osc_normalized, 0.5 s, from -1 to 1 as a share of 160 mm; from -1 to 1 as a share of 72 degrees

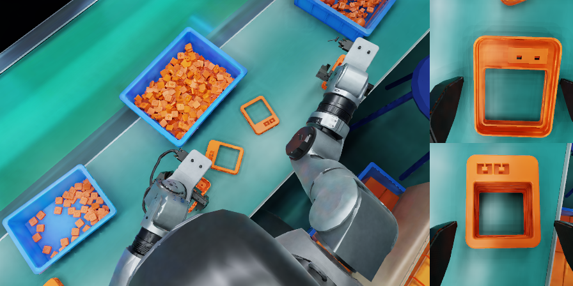R 164 -481 53, 12 -55 -82, -97 -23 1, 81. L 222 -52 14, 6 -31 -95, -98 -19 0, 81. Camera 92 -10 776, 21 -20 -96, -68 -74 0

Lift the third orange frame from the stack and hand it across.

[0.001, 0.001, 0.000, 0.001, 0.004, 0.002, -0.30, 0.000, 0.000, 0.000, 0.000, 0.000, 0.000, -1.00]
